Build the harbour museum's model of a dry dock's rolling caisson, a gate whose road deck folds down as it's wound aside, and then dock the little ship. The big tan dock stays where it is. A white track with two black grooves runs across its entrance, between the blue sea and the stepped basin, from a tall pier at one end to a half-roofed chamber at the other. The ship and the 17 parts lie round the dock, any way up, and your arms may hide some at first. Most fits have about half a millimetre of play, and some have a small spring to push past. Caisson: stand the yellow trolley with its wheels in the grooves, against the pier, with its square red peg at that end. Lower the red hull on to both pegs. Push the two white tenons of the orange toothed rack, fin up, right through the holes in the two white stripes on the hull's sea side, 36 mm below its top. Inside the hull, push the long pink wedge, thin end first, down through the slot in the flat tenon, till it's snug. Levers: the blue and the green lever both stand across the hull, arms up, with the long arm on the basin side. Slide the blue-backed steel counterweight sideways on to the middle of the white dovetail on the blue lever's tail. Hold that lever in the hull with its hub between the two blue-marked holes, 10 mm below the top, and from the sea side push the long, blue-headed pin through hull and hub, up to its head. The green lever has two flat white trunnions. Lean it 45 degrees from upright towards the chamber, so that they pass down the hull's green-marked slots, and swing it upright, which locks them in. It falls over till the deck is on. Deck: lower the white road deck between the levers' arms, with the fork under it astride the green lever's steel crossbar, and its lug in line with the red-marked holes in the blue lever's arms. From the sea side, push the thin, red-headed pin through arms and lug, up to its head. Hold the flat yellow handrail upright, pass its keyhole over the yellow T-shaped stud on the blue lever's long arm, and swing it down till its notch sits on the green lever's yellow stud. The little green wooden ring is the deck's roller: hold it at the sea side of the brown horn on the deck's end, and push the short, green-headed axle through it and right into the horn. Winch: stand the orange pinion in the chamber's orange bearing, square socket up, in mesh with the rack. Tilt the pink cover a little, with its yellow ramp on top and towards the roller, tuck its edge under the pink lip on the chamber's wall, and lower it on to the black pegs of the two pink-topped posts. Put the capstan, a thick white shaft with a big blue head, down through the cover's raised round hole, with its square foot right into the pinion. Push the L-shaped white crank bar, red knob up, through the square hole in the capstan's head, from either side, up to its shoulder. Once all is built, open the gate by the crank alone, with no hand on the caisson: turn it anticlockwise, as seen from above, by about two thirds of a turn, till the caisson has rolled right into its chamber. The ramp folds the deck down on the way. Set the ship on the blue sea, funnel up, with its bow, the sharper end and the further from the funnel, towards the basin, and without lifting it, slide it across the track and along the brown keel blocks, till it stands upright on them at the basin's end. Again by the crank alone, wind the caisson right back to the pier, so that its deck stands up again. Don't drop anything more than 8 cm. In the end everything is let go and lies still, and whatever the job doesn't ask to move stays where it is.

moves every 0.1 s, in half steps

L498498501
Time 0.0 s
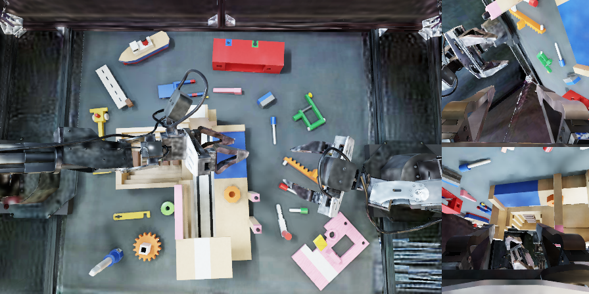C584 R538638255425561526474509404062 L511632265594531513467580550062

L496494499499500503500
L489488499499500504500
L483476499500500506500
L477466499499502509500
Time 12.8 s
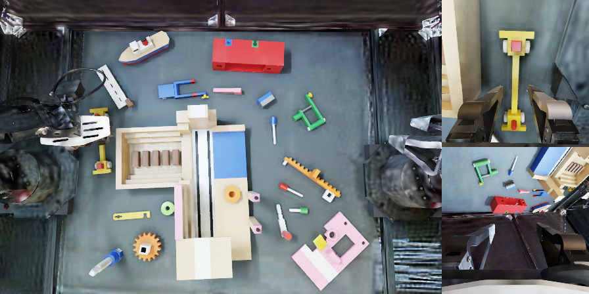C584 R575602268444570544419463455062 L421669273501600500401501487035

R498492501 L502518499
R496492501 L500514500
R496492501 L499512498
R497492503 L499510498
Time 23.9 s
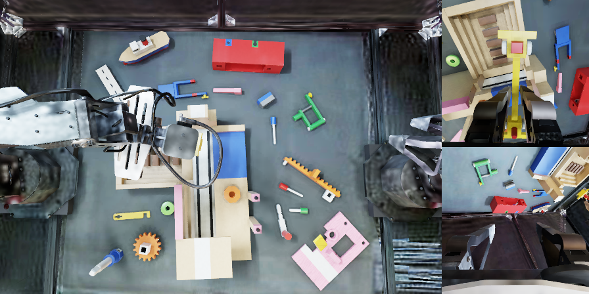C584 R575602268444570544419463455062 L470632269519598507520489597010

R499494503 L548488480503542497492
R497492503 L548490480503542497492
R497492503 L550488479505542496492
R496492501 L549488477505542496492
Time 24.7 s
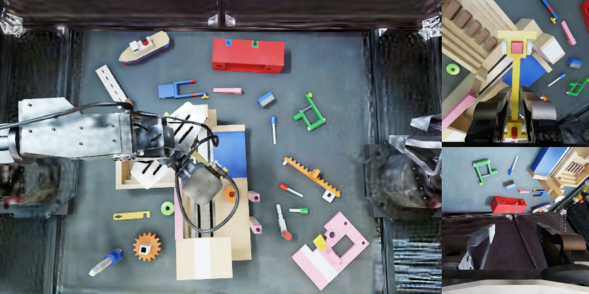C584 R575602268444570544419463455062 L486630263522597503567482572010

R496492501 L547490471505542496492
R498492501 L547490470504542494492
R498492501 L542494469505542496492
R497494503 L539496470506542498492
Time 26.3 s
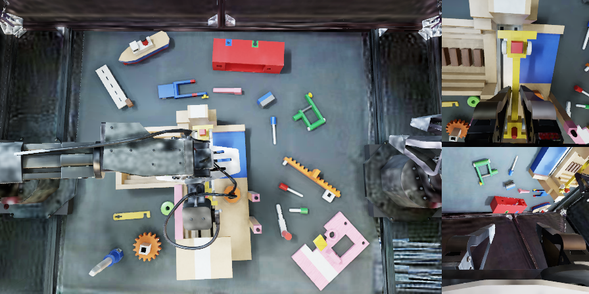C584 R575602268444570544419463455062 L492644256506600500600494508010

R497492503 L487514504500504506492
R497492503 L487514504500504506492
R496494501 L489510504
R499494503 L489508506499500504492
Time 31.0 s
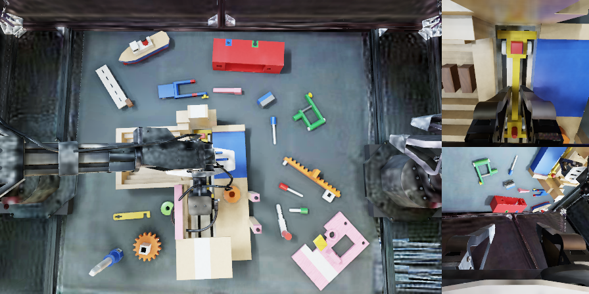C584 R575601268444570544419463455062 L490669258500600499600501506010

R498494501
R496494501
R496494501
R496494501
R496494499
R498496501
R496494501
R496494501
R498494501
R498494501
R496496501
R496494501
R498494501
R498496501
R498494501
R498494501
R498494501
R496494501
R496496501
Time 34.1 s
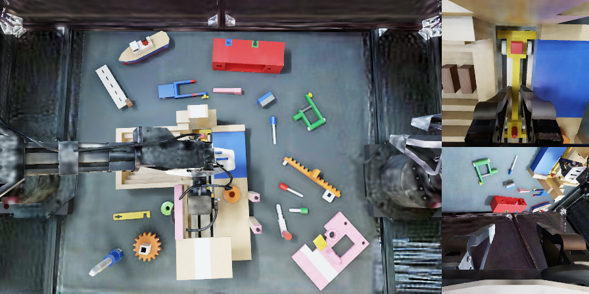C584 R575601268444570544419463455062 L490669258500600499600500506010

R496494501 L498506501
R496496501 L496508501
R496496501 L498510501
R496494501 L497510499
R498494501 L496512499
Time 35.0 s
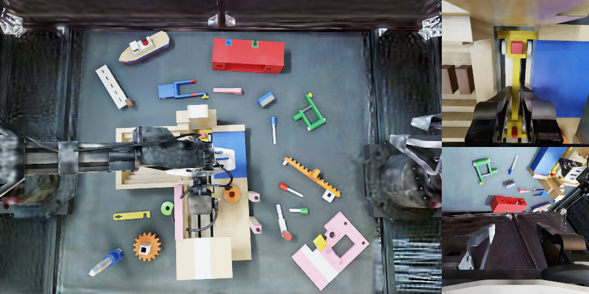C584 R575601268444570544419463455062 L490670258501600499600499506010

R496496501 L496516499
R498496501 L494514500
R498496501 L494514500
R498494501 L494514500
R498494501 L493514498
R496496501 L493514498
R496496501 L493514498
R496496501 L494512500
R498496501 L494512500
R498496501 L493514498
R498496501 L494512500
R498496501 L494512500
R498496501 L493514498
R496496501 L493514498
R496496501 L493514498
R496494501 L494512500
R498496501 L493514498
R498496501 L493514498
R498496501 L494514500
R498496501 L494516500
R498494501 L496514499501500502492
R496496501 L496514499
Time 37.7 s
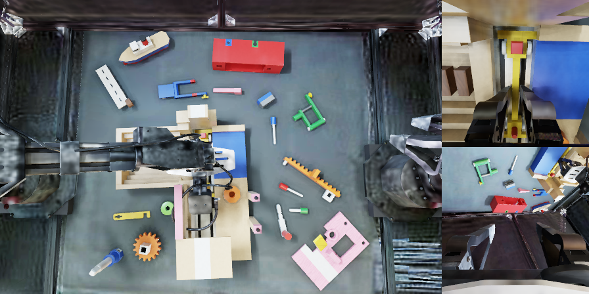C584 R575601268444570544419463455062 L490670259502600499600498506010

R496496501 L489512497500500506492
R496494501 L489512497500500506492
R496496501 L489512497
R498496501 L493512498
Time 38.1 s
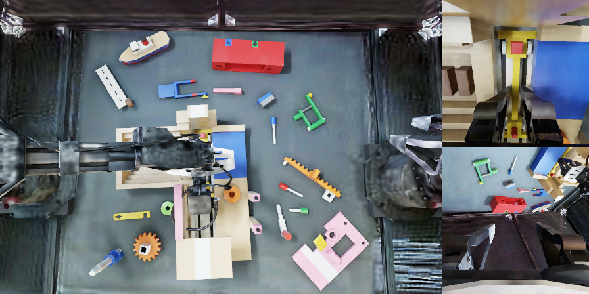C584 R575601268444570544419463455062 L490670259501600499600499506010

R498496501 L495512497
R498496501 L497512497499500503492
R498496501 L499512498500500500492
R498496501 L501512497
R496496501 L499512498
R496496501 L499512498
R496496501 L495512497
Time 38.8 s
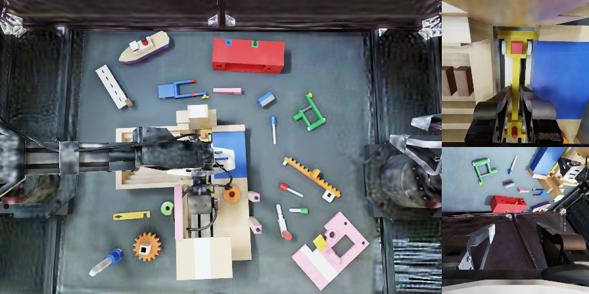C584 R575601268444570544419463455062 L490670259502600500600498506010

R498496501 L493512498
R498496501 L493512498
R498496501 L492512496
L493512498
R498496501 L493512498
L493512498
L493512498
L493512498
L493512498
L493510498
L493512498
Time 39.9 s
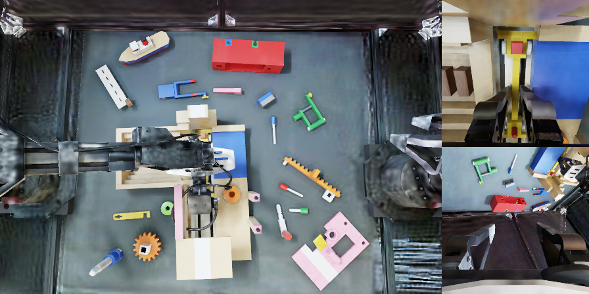C584 R575601268444570545419463456062 L490670259502600500600498506010

L493510498
L493510498
L493512498
L493510498
L493512498
L493510498
L493510498
L494508500
L494506500
L492506501
L494506500
L492506501
L492506501
L490506501
L490508501
L490506501
L489508499
L490506501
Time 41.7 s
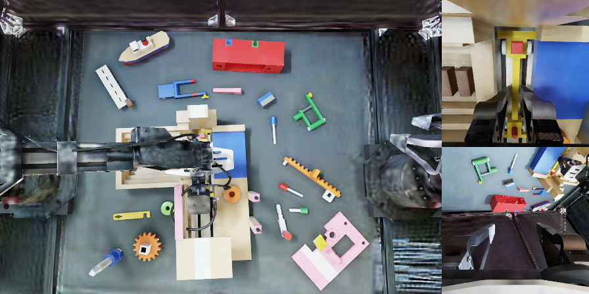C584 R574601268444570545419463455062 L490670259502600500600498506010

L489508499
L492508501
L494506500
L494506500
L494506500
L494506500
L494506500
L494506500
L494506502
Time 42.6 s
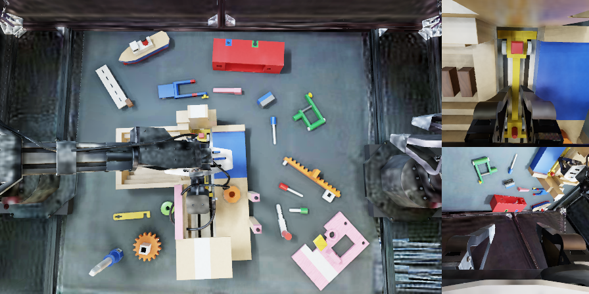C584 R574601268444570545419463455062 L489671259502600500600498506010

L498504501
L498504501
L498504501
L498504501
L496504501
L496504501
L498504501
L496504501
L498504501
L496504501
L498504501
L497504499
L496504499
L496506501
L496506501
L494506502
L494506502
L494506502
L494506502
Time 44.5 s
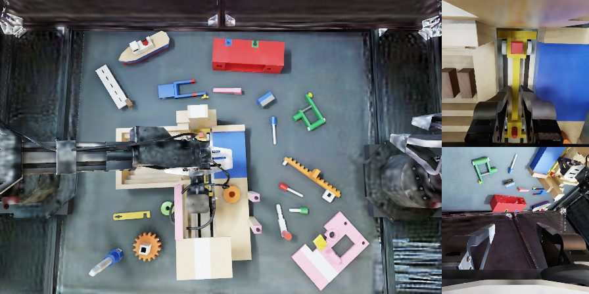C584 R574601268444570545419463455062 L489671259502600500600498506010

L493506504
L492506503
L494504500
L494504502
L494504502
L494504500
L494504500
L494504500
L494504500
L494504500
L494504500
L494504502
L494504500
L496502501
L496502501
L496502501
L496502501
L494504500
L494502502
L496502499
L497502503
L499502504
L499504504
L502502506
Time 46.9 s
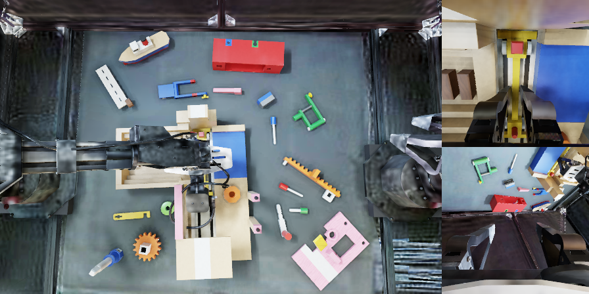C584 R574601268444570545419463455062 L489671260502600500600498506010

L504502507
L504504507
L506502506
L506504506
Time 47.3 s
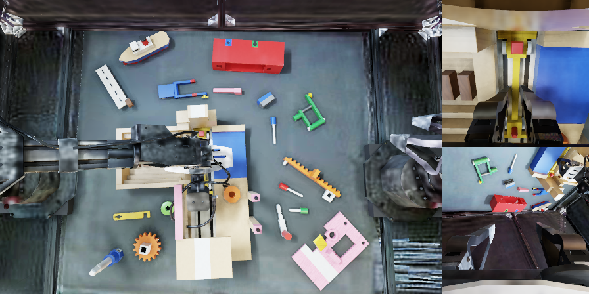C584 R574601268444570545419463455062 L489671260501600500600499506010

L506504506
L506504506
L508504506
L506504506
L506504506
L506504506
L508504506
L508504506
L506504506
L508504506
L508504506
L508504506
L508504506
L508504506
L508504506
L506502506
L504502507
L503502508
L501502508
L501500510
L499500511
L499500509
L499500511
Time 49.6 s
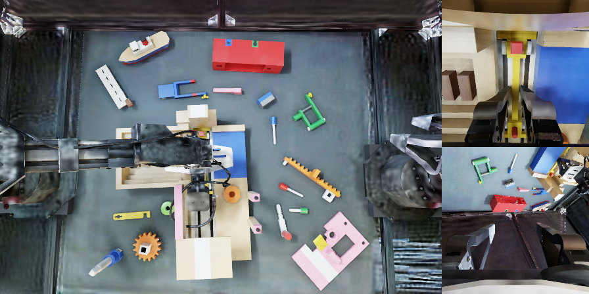C584 R574601268444570545419463455062 L489671260501600499600499506010

L499500511
L499500511
L501500510
L499500511
L499500511
L501500510
L499500511
L499500511
L501500510
L501500510
L499500511
L501500510
L501500510
L499500511
L501500510
L499500504500498500518
L498500501500500500518
L500500500500500500514
hold
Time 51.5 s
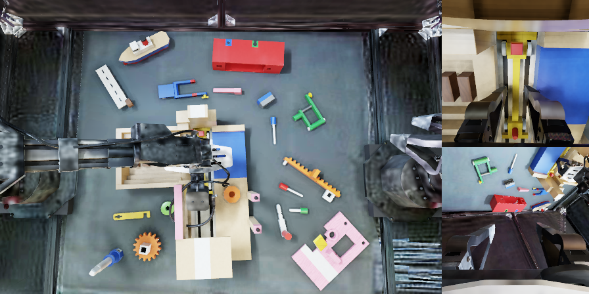C584 R574601268444570545419463455062 L489671260501600499600499505024

hold
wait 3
R482502508501508497500 L500486500
R463502517504516494500 L500472500
R444504527508524493500 L500462500
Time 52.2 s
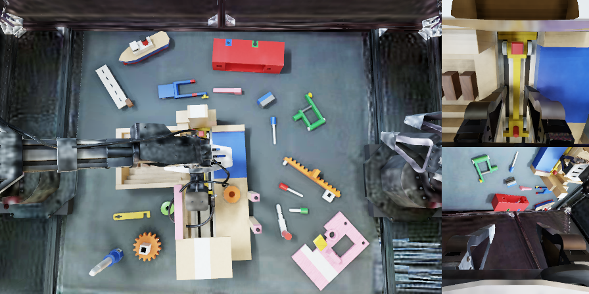C584 R570602269448570549415466459062 L488670260500600499600500505024

R434508535510526492500 L503458501
R437508534511524494500 L506462500
R441514537511522494500 L509462501
R439518539511522494500 L511458501
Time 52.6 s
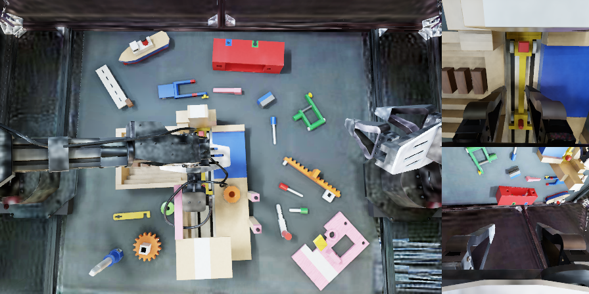C584 R560605274459570558409472469062 L486667260497600499600503504026

R439524544511522494500 L517452501501498491500
R460512532508516497500 L525458500501498489500
R463516534506514498500 L527448499502500487500
R459524541505514496500 L527438497502500487500
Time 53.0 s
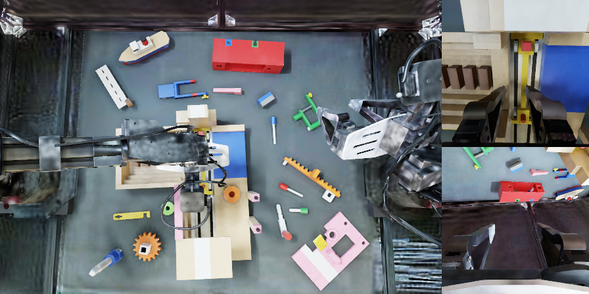C584 R550611281470569566405479478062 L485662260496600499600504505026

R453534548507516496500 L527428497501500485500
R470518535506512498500 L527442497502500487500
R474522534506512498500 L523432492501500485500
R469530540506512498500 L520416489502502482500
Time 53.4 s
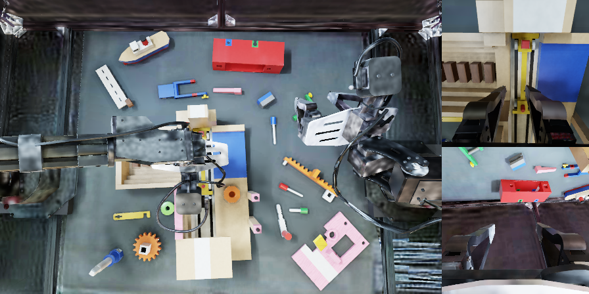C584 R544618287478568570402485484062 L485654260498600499600502504026

R465540548505514496500 L516402486502502480500
R478522535504510499500 L519424487501502483500
R482524535504510499500 L516424484502502482500
R480534541504510499500 L510414480502504480500
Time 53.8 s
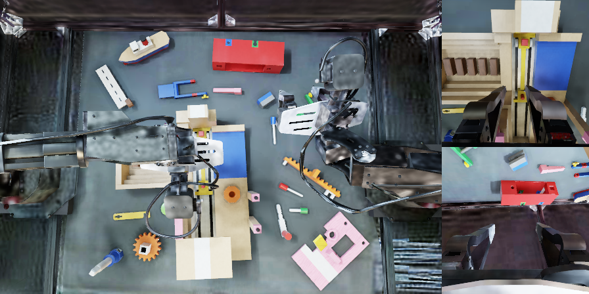C584 R539626293485567573401490490062 L483644260503600500600497504026

R476546548503512497500 L505400477501504477500
R484526535502510499500 L508424480500504481500
R488528534502508499500 L504424482500504481500
R487536538502508499500 L497420478502504480500
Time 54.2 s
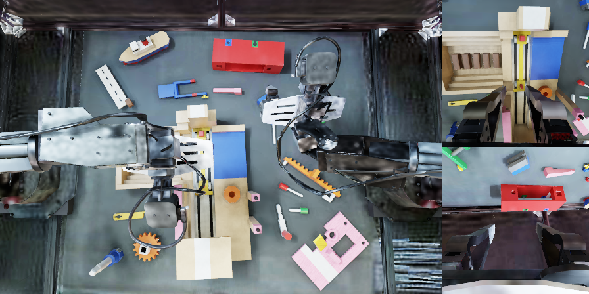C584 R536634298491567574400493494062 L482634259509600500600491503026

R488550546501510497500 L494406475501504478500
R493526536503510501500 L499432477501504483500
R496528533502508499500 L491434480501504485500
R496534533502508499500 L487426479501504483500
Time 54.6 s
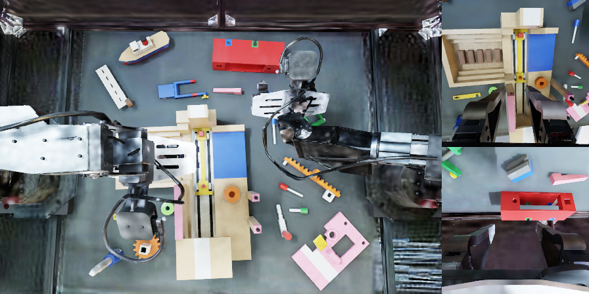C584 R534646304498567574400498498062 L477621257517599501599483501026

R498546539501510497500 L479414475499504479500
R499524530501508502500 L489436480501504483500
R501518527501506502500 L485442480499504485500
R503522528501506502500 L477434480499504484500
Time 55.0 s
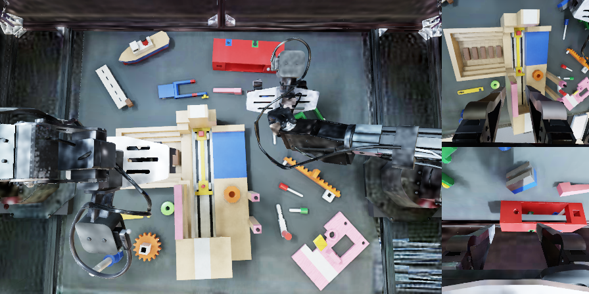C584 R534655309502568573400501501062 L472611255523597501597477500026

R504532530500508500500 L467422477500504481500
R503514522501506502500 L483444480499504485500
R504508520501506502500 L478448480499504485500
R503510520501506504500 L471442482499504484500
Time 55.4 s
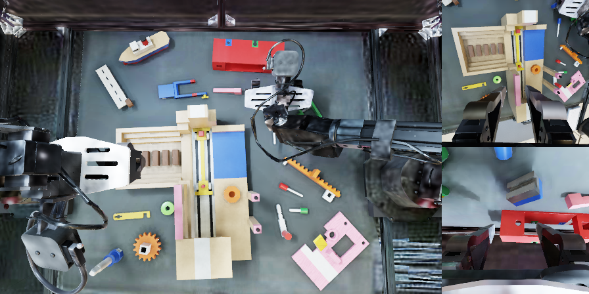C584 R534662312505569572400504504062 L465601253530596501595470498026

R506518525501506502500 L461430477500504481500
R504504520501506504500 L477450482499504485500
R503498520501504504500 L473454482499504485500
R500498519502504506500 L465450484499504484500
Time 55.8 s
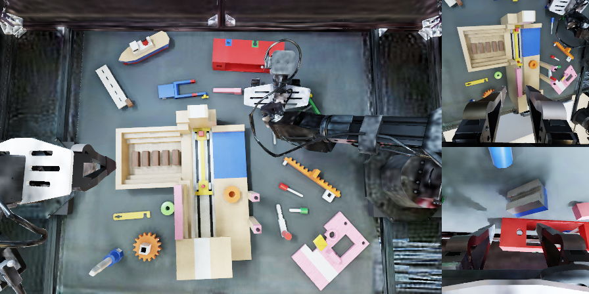C584 R535666314507569572400505505062 L459594252535594500593465497026

R503500520502504506500 L463448483499504484500
R504494518504504505500 L463452483499504485500
R503490516504504505500 L465456482499504485500
R501486516502504506500 L470462485498504488500
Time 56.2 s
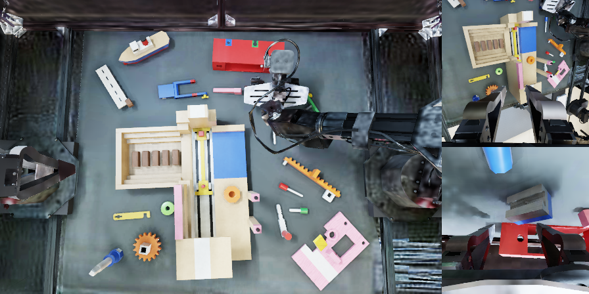C584 R535669316508569572400506505062 L448585250543590500590457494026

R500482513502504506500 L477468489499502490500
R501478510502504506500 L484476489499502490500
R502478506502502506500 L488478489499502492500
R500478506502502506500 L492482490497502492500
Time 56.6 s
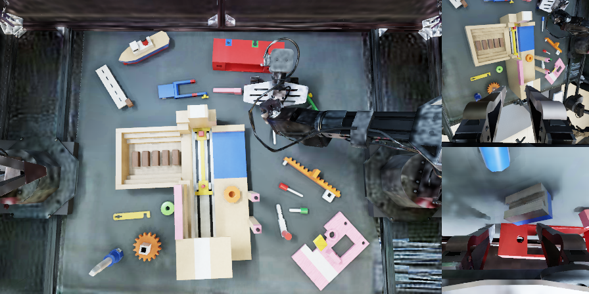C584 R535670317508569572400505506062 L443582250547588499588453494026

R502478506 L501486491498502494500
R502478506503504503500 L503488491
R503478508503504503500 L501486491
R502478506504502505500 L499486492498502494500
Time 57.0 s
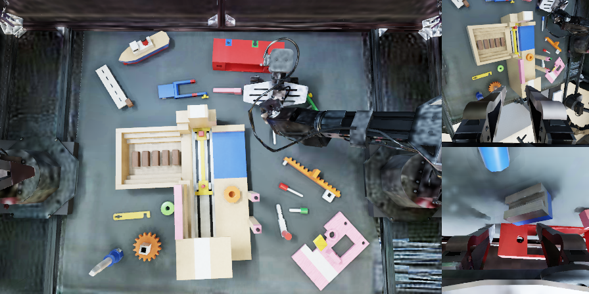C584 R535670317508569572400505506062 L440581250548588499588452493026

R502478506502502506500 L501484491497502492500
R502476506502502506500 L506486492498502494500
R504478505501504504500 L510492492
R506478504503504503500 L515494493
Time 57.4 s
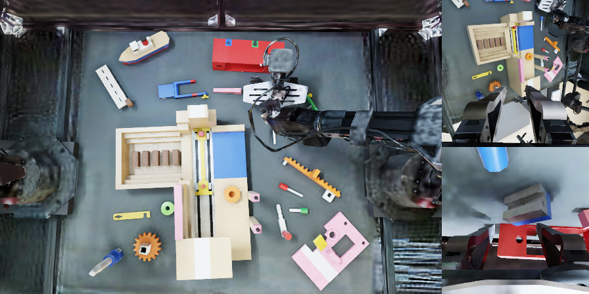C584 R535670317508569572400505505062 L438580250549587499587451493026

R504478505504504505500 L516494492
R502478506502502506500 L516494492
R504476505502502506500 L516494492
R504478505 L514494491
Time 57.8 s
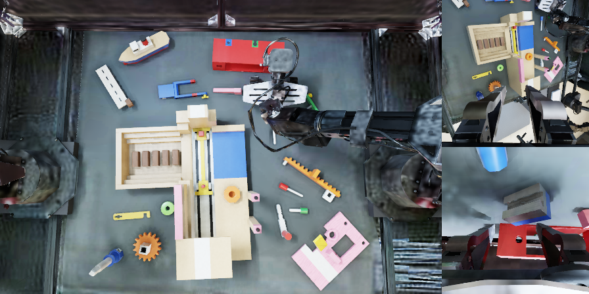C584 R535670317507569572400505505062 L438580250549587499587451493026

R506478504503504503500 L515494493
R506478504503504503500 L516494492
R506476504503504503500 L516492492
R504476505502504506500 L516494492
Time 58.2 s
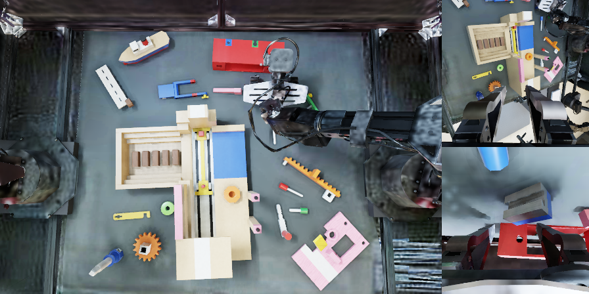C584 R535670317508569572400505506062 L438580250549587499587451493026

R503478503 L516494492
R503478503 L516494492
R504478505 L516494492
R502476512504502505500 L516494492
R502474518504500505500 L513492494
R501476516504502505500 L509492495
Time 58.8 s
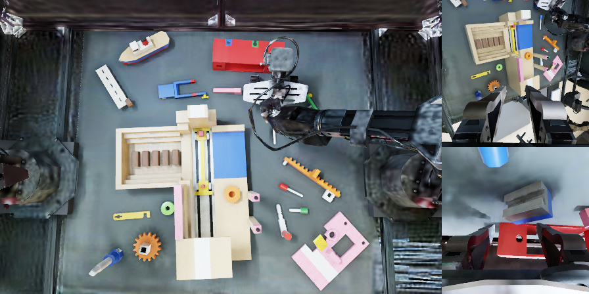C584 R535670318507569572400505505062 L440579249549587498587451493026

R502474518503502508500 L506494498
R500474519503500508500 L506494498
R502474518504500507500 L504496499
R502472518504502507500 L504496499
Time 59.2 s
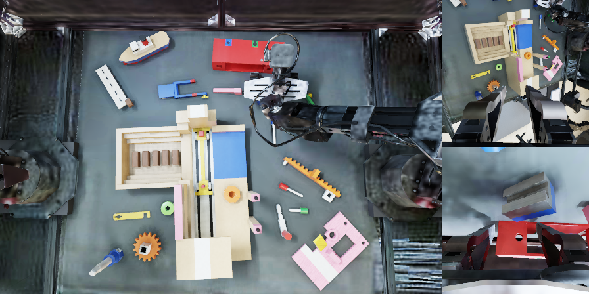C584 R535670320506569572400504504062 L440579249550587498587450493026

R501472515504502505500 L504496499
R503472514504502505500 L504496499
R501472510504502507500 L504496499
R501474508504502505500 L504496499
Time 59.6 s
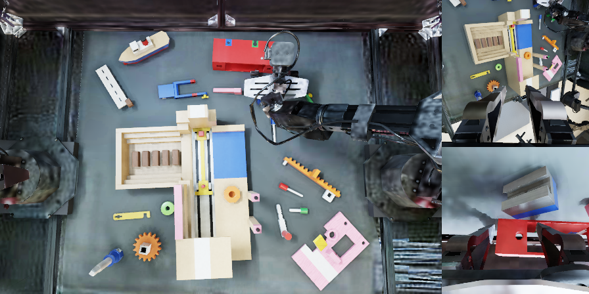C584 R535669321505569573400504503062 L440579249550587498586450493026

R500474506502502506500 L502496499
R502476506502504506500
R502474506502504506500
R503474508504504505500
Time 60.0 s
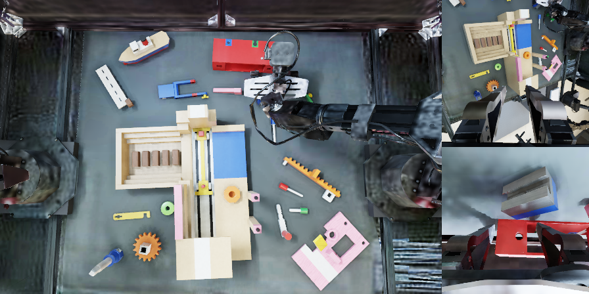C584 R535669321505569572400504504062 L440579249550587498586450493027

R503474508504504505500
R503472508504502505500
R503472508504502505500
R502474506502504506500
R502474506502504506500
R503474508502504506500
